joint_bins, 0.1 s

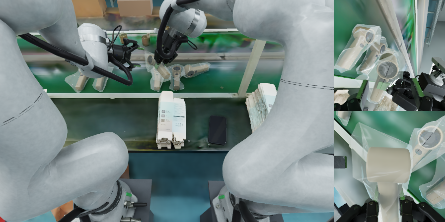R joints -5 35 27 -98 20 128 -29, 600 80 139, -17 49 -86, 54 -68 -50, 28. L joints 29 13 -22 -130 -86 135 33, 607 170 189, 49 -70 -52, 48 -28 83, 71. Camera -110 5 717, 59 4 -80, 3 -100 -3

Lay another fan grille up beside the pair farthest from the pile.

128 128 128 128 128 128 129 1 128 128 128 128 128 128 128 212
